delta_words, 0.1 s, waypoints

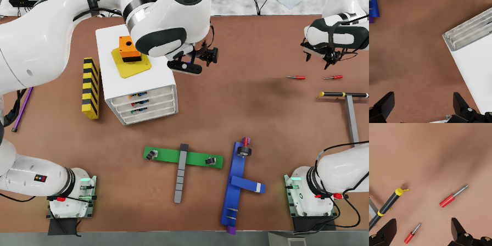R 621 878 631, 23 96 -16, -65 27 71, 85. L 30 618 458, 6 96 26, -97 0 25, 89. Camera 1039, 0 93 36, 100 1 0

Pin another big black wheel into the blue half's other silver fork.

R right 66 down 12 away 68 tipaway 3 cw 3 tipleft 4 open 5 L left 38 up 57 away 46 tipnear 2 open 1
